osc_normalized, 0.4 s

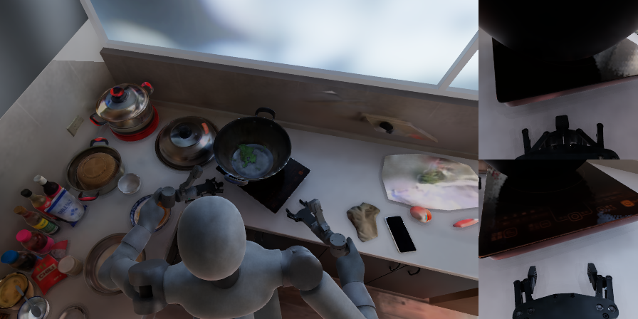R 315 -321 25, 83 42 -37, 45 -89 0, 70. L 468 5 30, 32 -89 -32, -90 -40 20, 0. Camera -155 -46 1235, 53 -4 -85, -11 -99 -3

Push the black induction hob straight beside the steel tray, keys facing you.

[0.015, 0.026, -0.007, 0.003, -0.001, 0.024, -1.00, -0.005, 0.006, 0.008, -0.005, 0.009, 0.000, 1.00]
